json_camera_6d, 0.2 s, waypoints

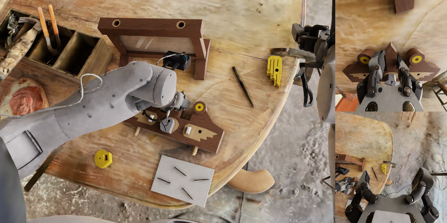R 299 -157 589, 22 -57 80, 97 4 -24, 121. L 31 -20 904, 28 16 94, 90 28 -32, 28. Camera 851, -23 -33 -92
{"right": {"position": [0.299, -0.157, 0.589], "rotation": [-0.098, -0.824, -0.558, 0.971, 0.044, -0.236], "gripper": 0.121}, "left": {"position": [0.031, -0.020, 0.904], "rotation": [0.318, -0.946, 0.067, 0.904, 0.282, -0.320], "gripper": 0.028}}

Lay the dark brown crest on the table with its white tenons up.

{"right": {"position": [0.299, -0.157, 0.589], "rotation": [-0.098, -0.824, -0.558, 0.971, 0.044, -0.236], "gripper": 0.121}, "left": {"position": [0.033, -0.017, 0.909], "rotation": [0.319, -0.945, 0.072, 0.904, 0.281, -0.322], "gripper": 0.000}}
